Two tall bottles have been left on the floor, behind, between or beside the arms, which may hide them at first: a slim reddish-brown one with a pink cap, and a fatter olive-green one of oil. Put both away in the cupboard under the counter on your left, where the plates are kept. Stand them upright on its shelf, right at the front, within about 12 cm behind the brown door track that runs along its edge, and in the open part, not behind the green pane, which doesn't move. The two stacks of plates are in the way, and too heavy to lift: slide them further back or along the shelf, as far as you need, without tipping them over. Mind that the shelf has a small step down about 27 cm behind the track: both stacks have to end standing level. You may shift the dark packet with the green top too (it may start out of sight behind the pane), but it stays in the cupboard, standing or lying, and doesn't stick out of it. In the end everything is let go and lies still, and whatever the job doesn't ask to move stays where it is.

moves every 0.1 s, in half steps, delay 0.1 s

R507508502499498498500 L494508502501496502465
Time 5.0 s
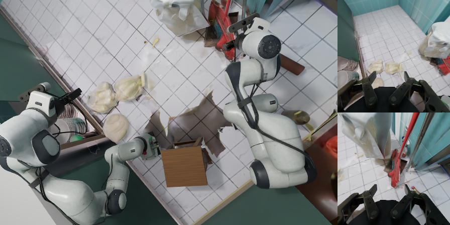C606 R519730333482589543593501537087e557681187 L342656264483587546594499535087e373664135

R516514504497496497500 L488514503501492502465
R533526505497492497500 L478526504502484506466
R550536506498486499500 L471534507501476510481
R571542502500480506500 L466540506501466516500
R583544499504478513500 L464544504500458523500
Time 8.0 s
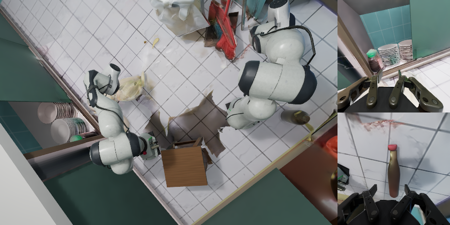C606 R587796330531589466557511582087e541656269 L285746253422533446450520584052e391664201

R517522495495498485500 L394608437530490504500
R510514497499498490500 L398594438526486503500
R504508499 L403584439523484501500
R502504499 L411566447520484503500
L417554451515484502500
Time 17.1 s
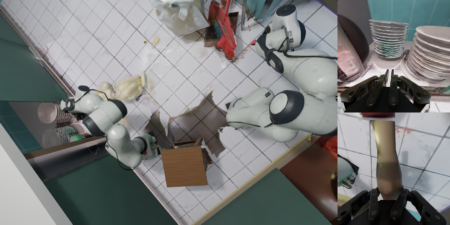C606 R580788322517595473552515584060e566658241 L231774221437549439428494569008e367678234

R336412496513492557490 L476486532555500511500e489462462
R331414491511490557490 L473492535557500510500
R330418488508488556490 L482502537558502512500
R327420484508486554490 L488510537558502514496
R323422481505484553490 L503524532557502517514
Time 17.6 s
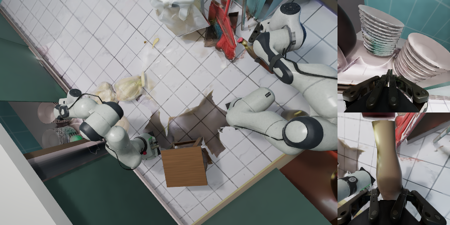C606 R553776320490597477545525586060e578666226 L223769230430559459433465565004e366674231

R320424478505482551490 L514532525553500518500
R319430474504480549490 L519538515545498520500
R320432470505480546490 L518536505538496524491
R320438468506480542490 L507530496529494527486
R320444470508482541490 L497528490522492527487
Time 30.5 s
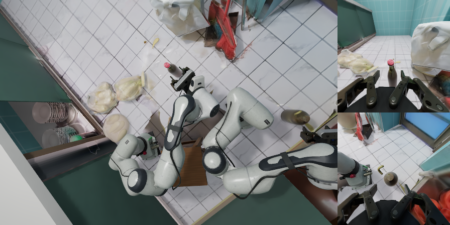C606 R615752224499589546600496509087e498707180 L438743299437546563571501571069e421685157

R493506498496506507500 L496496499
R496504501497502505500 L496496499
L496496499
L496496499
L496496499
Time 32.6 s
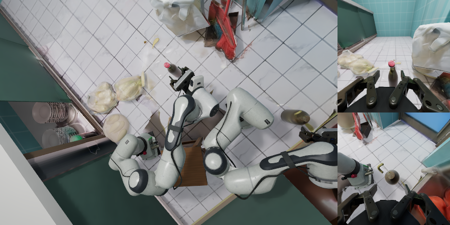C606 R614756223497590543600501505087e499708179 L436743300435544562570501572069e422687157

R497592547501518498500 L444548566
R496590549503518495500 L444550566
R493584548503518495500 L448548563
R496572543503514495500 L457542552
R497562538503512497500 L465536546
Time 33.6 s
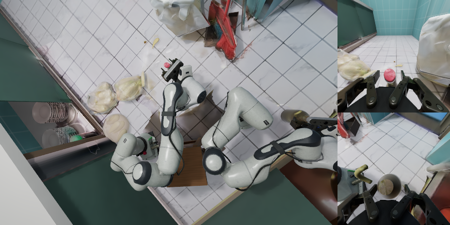C606 R614778233501590544600501495087e496711180 L421753314435545561569500573069e426689166

R498510507 L503510512
R498510507 L503510512
R498510507 L503510512
R497508505499504498460 L501508510502504501460
R496508501500502500460 L498506509501502502460
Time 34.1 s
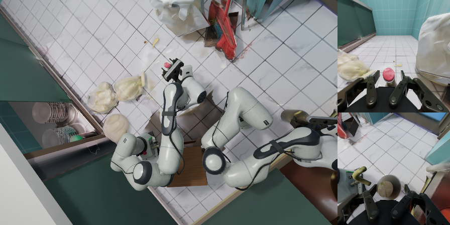C606 R614778234503590544600500493087e495711180 L421754315436545562569500572069e426689166

R498506499500502500460 L497500505501502502460
R499504496498500501460 L499498502501502502460
R499504496499500502460 L500496500501502502461
R499504496499500502460e505504496 L499496498500500500465
R499504496499500502460e505504494 L499496498500500500466
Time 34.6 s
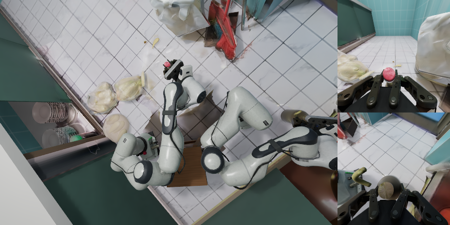C606 R614779234504590544600499492064e494712181 L421755316436544563570500571034e427690167

R499504496 L499496498500500500466
R499494496 L499486498
R499484496 L499478498
R499472496 L499464498
R499458498 L499450498
R499452498 L499446496
R502446499 L503444495
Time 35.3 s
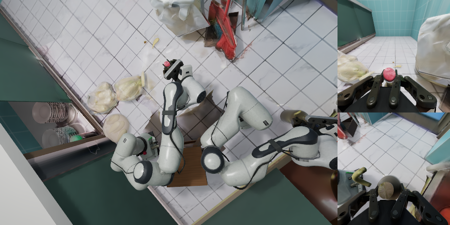C606 R613779234503590543600500492064e494711181 L421753316436543563570499571033e427690166

R507446502 L504454493
R509450503 L504466493
R509452503508500498490 L502472493494500500490
R510454505508500498490 L502474493494500500490
R510454505508500498490 L502474493494500500490e491486497
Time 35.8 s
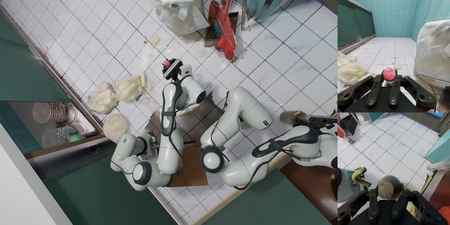C606 R612777233503591541600501492064e494711181 L421750316436542564570498571033e426689166

R510454505508500498490 L502474493494500500490e491486497
R508458506508500500490 L503478495
R505468509508498500490 L505486496
R503480510508498500490 L506496498
R503490510506498498490 L506502500
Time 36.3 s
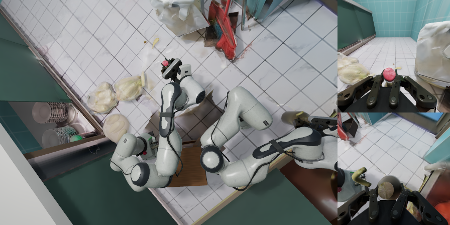C606 R613773233503591542600501491064e494710181 L420747315436543563570500571033e425687165

R502496508 L504504501
R502498506 L502504501
R499500504 L502504501
L502504501
L501504502
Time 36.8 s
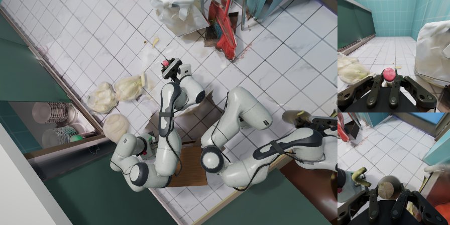C606 R613771234503590543600500492064e494711180 L421746315436544563570500571033e424687165

R500504500
R499504498
R499504498
L499498504
L499498504
R499494504 L493488506
R498484509 L488478508502496501490
R491470528 L472462510502492501490
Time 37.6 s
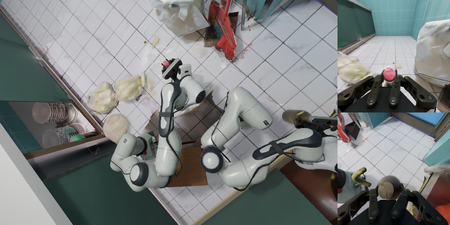C606 R613771234503590544600500492064e494712180 L421747315436545563570500572033e424687165

R486456546498498501490 L458448514504488501490
R474442574 L435436521504484501490
R467436593499498502490 L417430524504480499490
R455430615 L395426527504476499490
R445428627e499492502 L378424525505474496490
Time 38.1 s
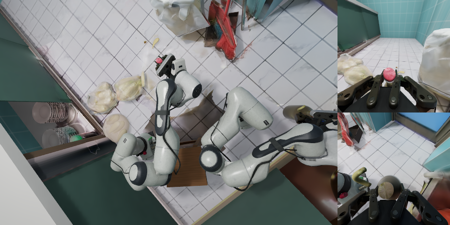C606 R611763243503590544600500495064e494711181 L411737318430543557563499578033e424686168

R435426632501500502490e499494502 L367426522505472496490
R428426632500500500490 L359430518503472495490
R422430625498500501490 L355436511501472496490
R417430622 L354440507501472496490e486484537
R410430618501500502490 L352446502501472496490e486482537
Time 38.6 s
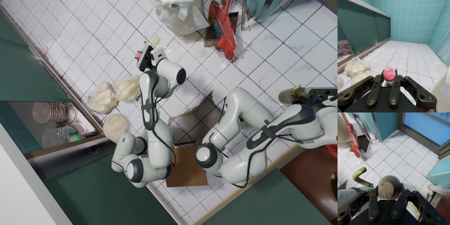C606 R598748267502590543600499497064e495709181 L385723322420541544546495588033e423684174

R405428616e519502486 L349450498501472496490
R399430609502498501490e519500488 L350454492501474498490
R394434602 L350458488501474498490
R390440593501500502490 L353464483501474498490
R385444590 L354468478501474496490
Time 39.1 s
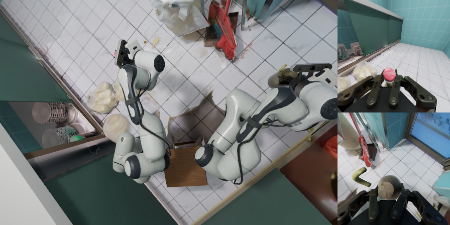C606 R579735288501590543600498500064e497711179 L357712321414541529529493595033e421682182

R377448586501500504490 L352472471499474496490
R372450583 L347474468499476496490e474480541
R368456574e536482487 L343478461497476497490e472478540
R366458569501502504490 L339482456499476496490
R364466561 L339488447499474496490
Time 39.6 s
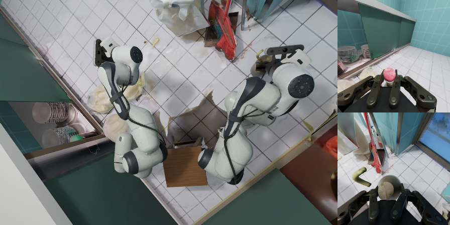C606 R553727303501590544600498502064e503712176 L330703315410541514511492599033e419681190

R363474557501502504490 L337492444497476497490
R358486550 L340496437497476497490
R357494544 L339498435497478497490
R359504537501504504490e545470491 L340502430497480497490
R360510535501504504490e550464492 L339502428498480499490
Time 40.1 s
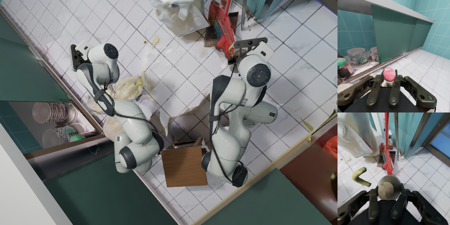C606 R524727311500590543600498504064e507713173 L302699303409541496492491599033e415679198

R365516531504504505490 L340506424496482499490
R367522529502504508490 L341508422496484499490
R369532524500504506490 L345512419495484497490
R370538519500506506490e530440510 L347514414497486497490
R369546516500506506490e529434512 L351516410497486497490
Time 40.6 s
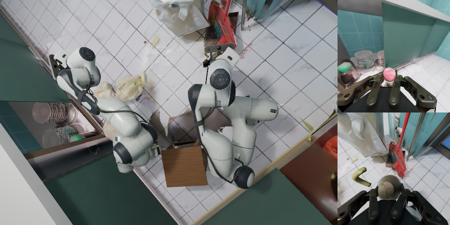C606 R496734311501590544600497504064e515715170 L275696288411541482476492597033e408677206

R365554510498506507490 L352520408497488497490
R363564503498504509490 L355524405495490497490
R366568500497504509490 L359526402495490497490
R377572499498506507490 L362530399497490497490
R387572498498506507490 L366532398497492497490
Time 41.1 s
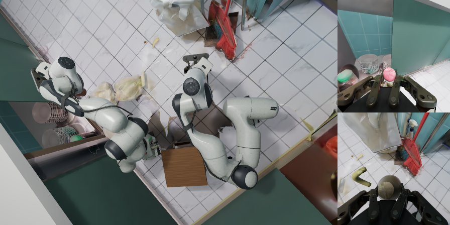C606 R471749307502589545600496504064e518714169 L250695269414541470464492593033e399673212

R402570500498506509490e481444522 L373534400496494495490
R413566501498506509490e480444523 L379536400498496494490
R431560506499506511490 L389538407498496494490e429470506
R444556508497506511490 L397540413499498496490e430472504
R465550516497506511490 L405542419499500496490
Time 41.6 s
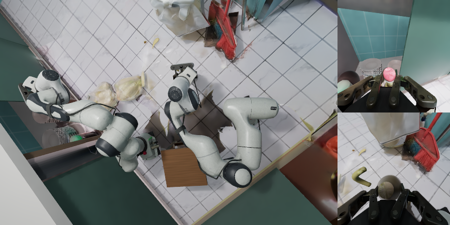C606 R453767302503589545600495503064e516713170 L229696249417542463456493590033e388670216

R481544522497506511490 L410544422499500496490
R494532529499506511490 L415550425499500496490
R499522534499506511490 L418552428501500496490
R504510534499506511490 L423556437
R506504534499506511490 L429560444503502497490
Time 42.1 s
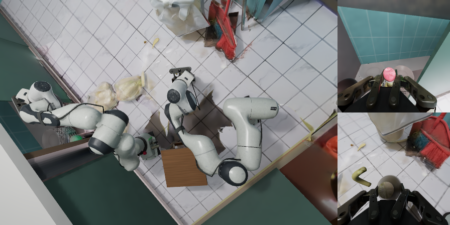C606 R448778300503590544600495504064e515712171 L214698232419541458451494587033e379668219

R509502531498506509490 L441564457
R510508526497506509490 L451566469503502497490
R511508524497506509490 L469578488
R511508524494506508490 L484586503506504498490
R513510521494506508490 L493592512506504500490
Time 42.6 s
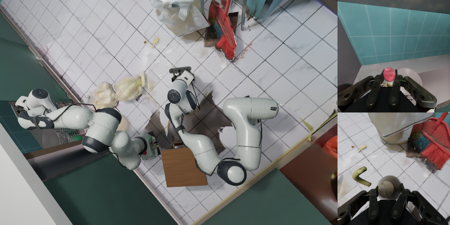C606 R448779302502589546600496504064e514712171 L206705223421541456449495586033e371667221

R514510521494506508490 L498594515506504500490
R514508521494506508490 L499584511504504501490
R514510519494506508490 L500572506
R515508516493506506490 L499556504
R511508509492504502490 L501546504
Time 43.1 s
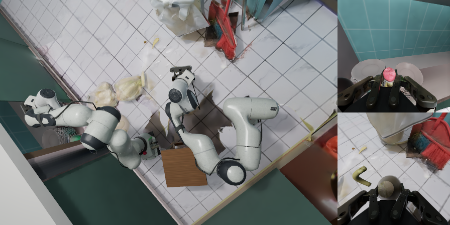C606 R448779304500588547600499502064e513712171 L206717225421544457450495586033e369669223

R509508502492502500490 L503540503
R507510496494500500490 L504536505500504506490
R507510494493500498490 L503530503500504506490
R507510494495498497490 L501524502500502506490
R507510494495498497490 L500520500
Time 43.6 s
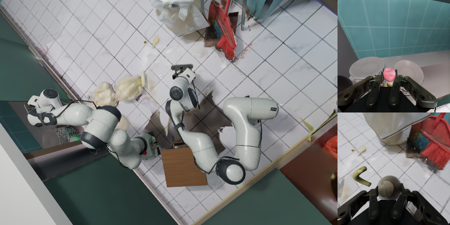C606 R449779305499589546600501500064e512709172 L206721226421544457450495587033e369669224

R507510494495498497490 L500518500
R506510492495498497490 L500518500
R507508494495498497490 L500518500
R506508492495498497490 L500518500
R506508492495498497490 L500512500
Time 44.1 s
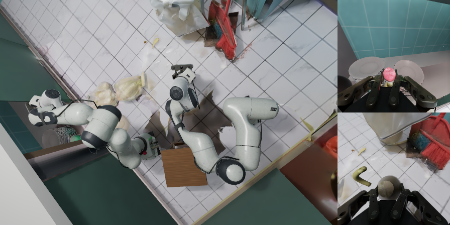C606 R449779305499589546600501500064e512709173 L206722226420543458451494587033e369670225

R506508492495498497490 L500504500
R506508492495498497490
R506508492495498497490
R506508492495498497490
R506508492495498497490
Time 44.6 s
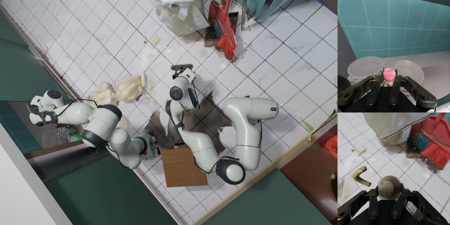C606 R449779305499589546600501500064e512709173 L206723225420542458451493587033e369670226

R506508492495498497522 L502502501501500498522
R506508492495498497522 L501502502501500498522
R506508492495498497522 L501502502501500498522
R507508494495498497515 L502504501501500498517
R505504494 L502506501
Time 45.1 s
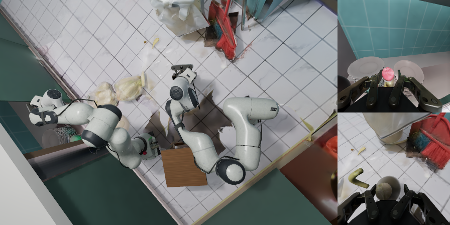C606 R449779305499589545600500500084e512708173 L206723225419542458451493587053e369670226

R503500497 L502508499
R505488494 L512502505
R505478488 L522498510
R506456477 L541488519
R505436467 L558480527
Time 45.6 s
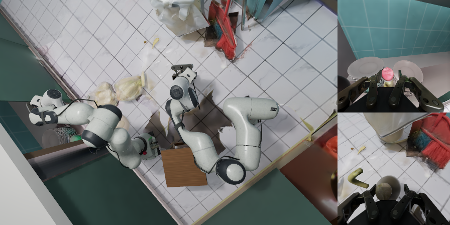C606 R449779304499590544600500501085e513707173 L207722226419541458451493587055e370670225

R503416455 L579476535501502496532
R501404448502502499500 L593476539500504494532
R507404458504510499500 L600490550499510490532
R513406473506518498500 L605504559498514486519
R531416507510526497500 L613522571496520480507
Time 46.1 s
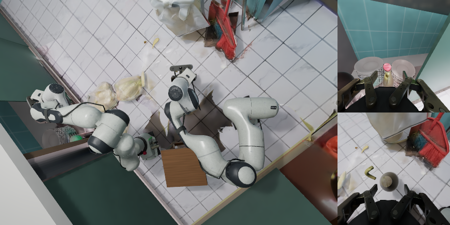C606 R450767299498592540600501502085e519704172 L219714236417541461455493589084e381669219

R545424533510534497500 L619534580494524479500
R564436560510540497500 L630544587493528477500
R575444578509542495500 L639552588491532478500
R590452592509546495500 L646558586491534478500
R602456599507548494500 L650560583492536479500
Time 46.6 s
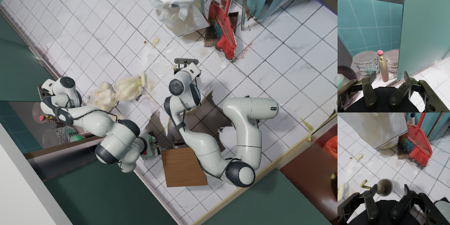C606 R459758307505591540599501485085e514704174 L240717256415547476472498596087e393667207

R612462596507548494500 L652564576491536482500
R617466593505548494500 L652564570491538482500
R622470581505544496500 L654568563491540484500
R624474574503542497500e436480550 L655568561492542486500
R627476565503538497500e448474551 L656570556492544488500
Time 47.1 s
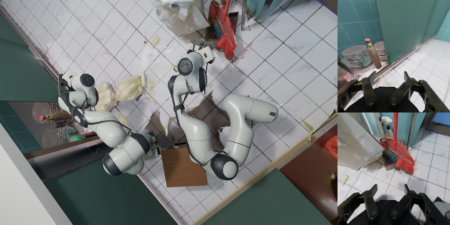C606 R482754326517591539591500459085e497703182 L268725275415553495497503600087e403668193

R626478559503536497500 L656570554494546487500
R619478549504532499500 L656570548495546489500
R612478542502530499500 L657568544495548491500
R599476531503526497500 L659568539495550491500
R589474526503522497500 L660566534496550493500
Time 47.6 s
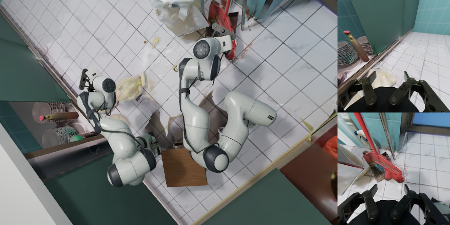C606 R505753336525591534580500440085e487699192 L298735289420556520527504596087e408669178

R575474520503518495500 L660564528496550493500
R565474514503516495500 L662564525496550495500
R549474511503512495500 L663562521496550495500
R536476508505508494500 L665562516497550497500
R522478504505504494500 L666558512497550497500
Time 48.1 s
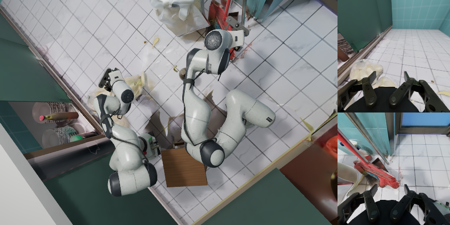C606 R518751339528591530572500431085e483696199 L330744298432558545557502582087e409670165

R511480503505502494500 L665556508499548498500
R507480502505502494500 L665550501499548498500
R507480502505500494500 L664548498499546498500
R507480502505500494500 L665544493499544498500
R507480502505500494500 L666542489499544498500
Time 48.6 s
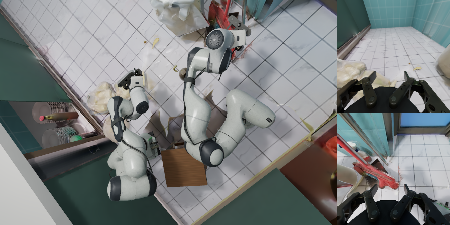C606 R520751340529591530572501430085e482696200 L363752303452558565581501559087e407671156

R502484501 L668540484499542496500
R500488500 L669540478499540496500
R496492499 L667536474498538494500
R493494498 L667532472496538495500
R493494498 L660526472496536495500
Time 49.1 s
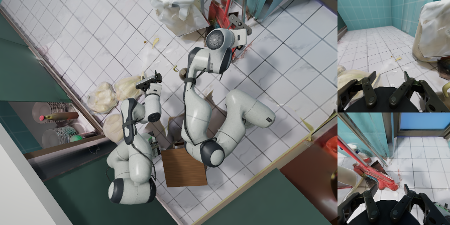C606 R521749340530590531572500431085e483695199 L396758301473558577594501533087e407673150

R496494499 L654524471496532495500
R499496498 L645524470494530495500
L641526469493528496500
L632524467491526497500
L628526467490526495500
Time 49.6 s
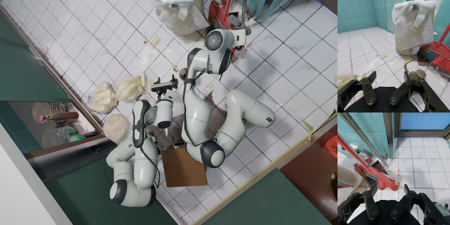C606 R520749340530590532572501431085e483696199 L423760297489557581599502512087e407675147

L614526469488524495500
Re491508505 L604528471488522495500
Re489508505 L587528477486520496500
L575528484487518498500
L555528494487516498500
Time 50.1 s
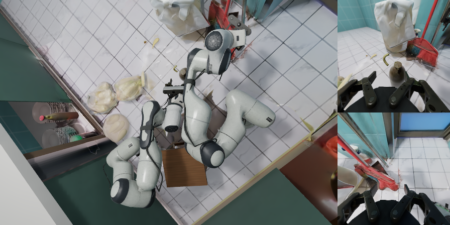C606 R520748340531590532572501430085e483696198 L441762292500558581600502499087e407675147

L538526503489514497500
L524522505489510497500
L518516503491508497500
R501502504 L516514499491506498500
R499500504 L517512495491506498500
